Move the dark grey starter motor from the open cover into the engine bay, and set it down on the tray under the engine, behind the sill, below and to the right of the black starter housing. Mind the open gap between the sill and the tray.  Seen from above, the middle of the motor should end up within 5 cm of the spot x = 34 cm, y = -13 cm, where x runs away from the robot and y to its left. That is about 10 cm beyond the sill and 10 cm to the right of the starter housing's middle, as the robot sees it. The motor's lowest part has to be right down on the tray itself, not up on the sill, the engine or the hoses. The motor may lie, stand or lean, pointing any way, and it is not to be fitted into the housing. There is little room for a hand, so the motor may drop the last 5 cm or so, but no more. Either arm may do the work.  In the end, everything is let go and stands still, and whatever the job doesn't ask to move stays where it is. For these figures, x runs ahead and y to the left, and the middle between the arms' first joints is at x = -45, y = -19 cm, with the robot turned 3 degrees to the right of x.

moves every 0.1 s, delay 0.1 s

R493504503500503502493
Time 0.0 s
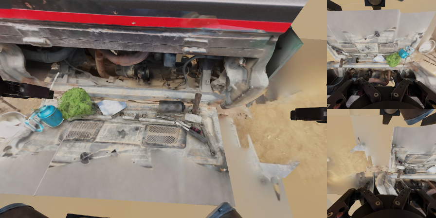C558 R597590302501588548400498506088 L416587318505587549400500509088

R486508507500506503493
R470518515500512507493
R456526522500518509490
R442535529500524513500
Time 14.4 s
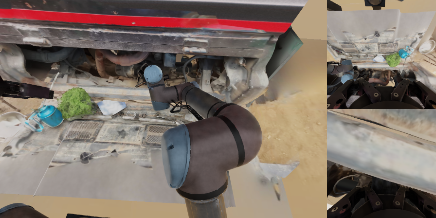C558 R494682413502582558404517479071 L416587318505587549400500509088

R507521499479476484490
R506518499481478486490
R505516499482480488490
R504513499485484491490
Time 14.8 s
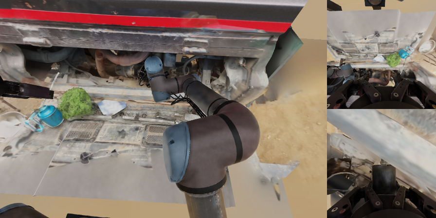C558 R495686413504590543413524457071 L416587318505587549400500509088

R504511499487486493490
R503508500491491495490
R502506500494494497490
R501504500497497498490
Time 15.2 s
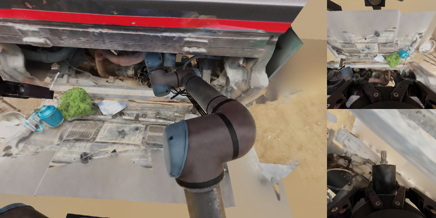C558 R496689413505594534420524445071 L416587318505587549400500509088

R501503500
R501503500
R501502500
R500502500
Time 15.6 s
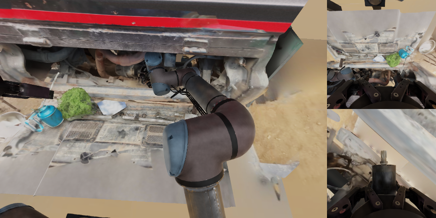C558 R496689413506594532422524443071 L416587318505587549400500509088

R500502500
hold
R500501500500500500514
R500501500500500500509
R500501500500500500509
R500501500500500500509
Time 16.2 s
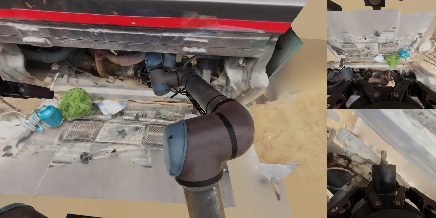C558 R496689413506594532422524443072 L416587318505587549400500509088

R500501500500500500507
hold
hold
hold
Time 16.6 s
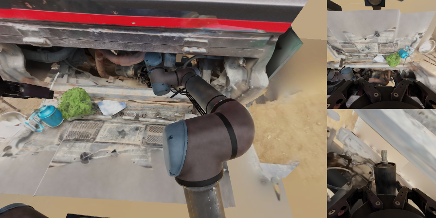C558 R496689413506594533422525443080 L416587318505587549400500509088

R501502499
R501502499
R501502499
R501502499
R501502499
hold
R501500499500502501500
R501498499501505503500
R501495499503510505500
R501491500505514508500
R502486499508519510500
R503483499510523512500
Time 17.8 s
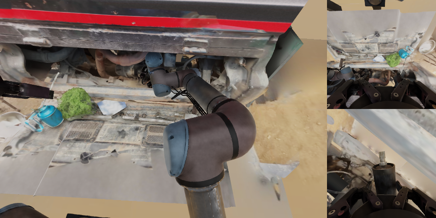C558 R497689413505594534417523449080 L416587318505587549400500509088

R503480496511526514500
R503477494512527515500
R503472488514527516500
R503468484515526517500
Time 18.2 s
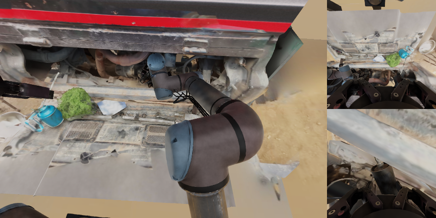C558 R498686412503591541406517469080 L416587318505587549400500509088

R503463477516524516500
R503459472516523515500
R502455464515520514500
R502452459515518513500
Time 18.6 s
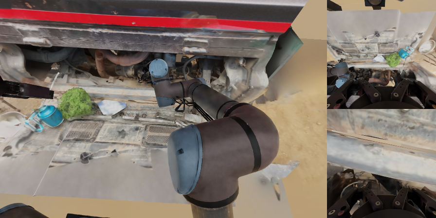C558 R499678407501585552401507491080 L416587318505587549400500509088

R505448451514516511500
R507445445513515510500
R514443440512513510500
R520443436511512509500
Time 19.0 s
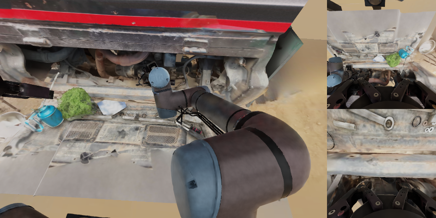C558 R500666396501579561400498505080 L416587318505587549400500509088

R530445435509511509500
R537448435507510508500
R545452436505509507500
R550456438504508506500
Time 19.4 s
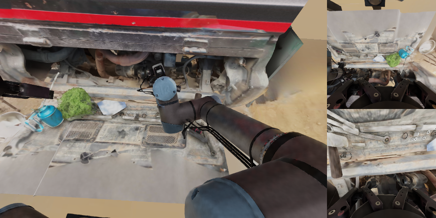C558 R506653381502574567402490514080 L416587318505587549400500509088

R549463444503507505500
R547468450502506504500
R540475460502505503500
R532480468501504502500
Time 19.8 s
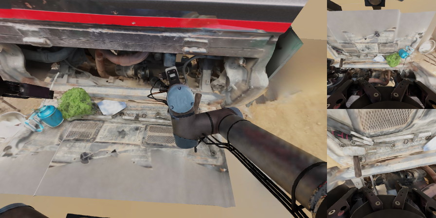C558 R518644367503573569403485520080 L416587318505587549400500509088

R522487479
R513491487
R507495493
R503497497
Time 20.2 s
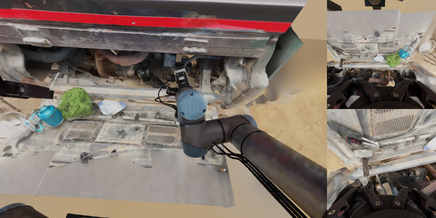C558 R524641361504572569404484523080 L416587318505587549400500509088

R501498498
hold
hold
hold
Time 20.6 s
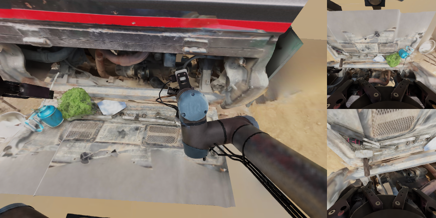C558 R525640360505572569404484523080 L416587318505587549400500509088

R499498500
hold
hold
hold
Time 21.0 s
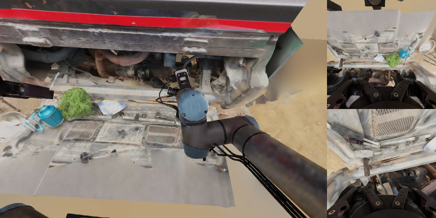C558 R525640360504572569404484523080 L416587318505587549400500509088

hold
hold
hold
hold
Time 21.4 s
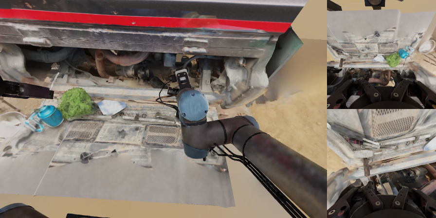C558 R525640360504572569404484523080 L416587318505587549400500509088

hold
hold
hold
hold
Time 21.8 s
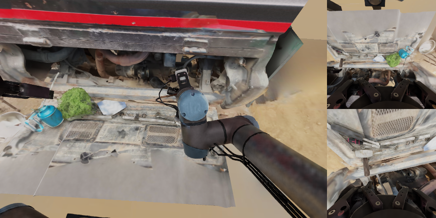C558 R525640360504572569404484523080 L416587318505587549400500509088

done
